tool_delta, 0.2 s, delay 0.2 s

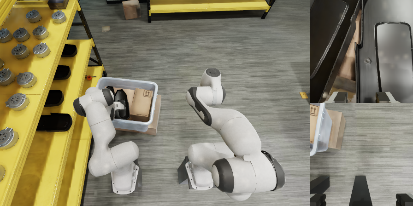R 279 946 534, 2 100 -1, 100 -2 3, 78. L -375 1406 709, 0 97 26, 99 -4 15, 31. Camera 1261, -1 87 49, 100 1 0

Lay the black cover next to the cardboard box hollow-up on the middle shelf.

L501499523500502499499
